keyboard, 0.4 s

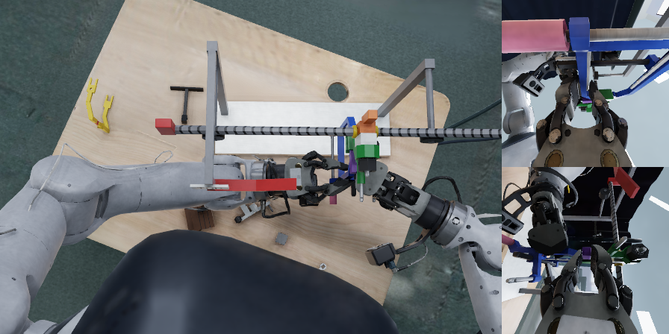R 186 825 118, -87 5 49, -5 -100 0, 15. L 178 886 128, 96 -28 2, -2 0 100, 14. Camera 1092, 0 99 16, 100 0 0

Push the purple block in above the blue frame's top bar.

R> z12 L> w1 z13
